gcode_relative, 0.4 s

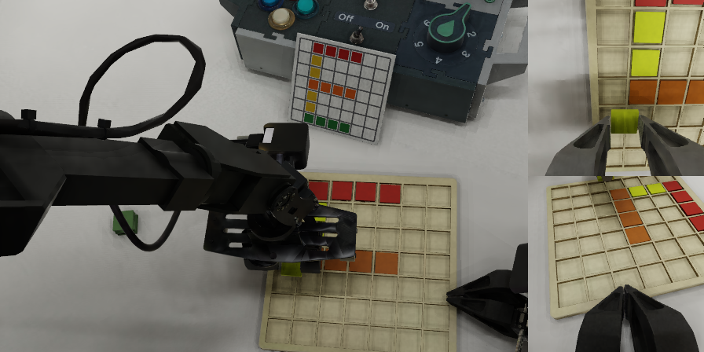R 190 -93 18, 23 81 -54, 96 -28 -1, 0. L 220 89 41, 1 -1 -100, -6 -100 1, 22. Camera 0 4 729, 42 16 -89, 7 -99 -14

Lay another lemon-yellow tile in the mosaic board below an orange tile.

T2 G91 G1 X-7.0 Y-11.2 Z-4.4 A-0.2 B0.0 C0.7 S11.9
